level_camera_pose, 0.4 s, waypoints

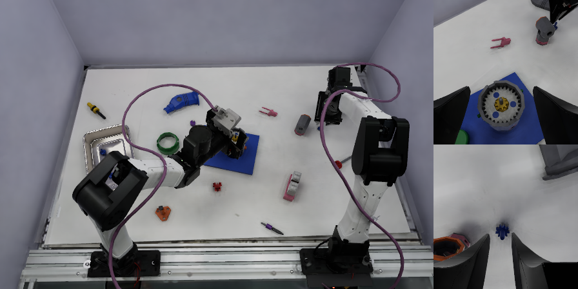R 384 925 627, 11 89 45, 98 -1 -22, 29. L 64 823 520, 67 15 73, 73 1 -68, 82. Camera 969, 0 87 50, 100 -1 0
R596731407511589545598499478029 L516706380567515573573501432082

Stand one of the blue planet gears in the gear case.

R596733406509589545598500480028
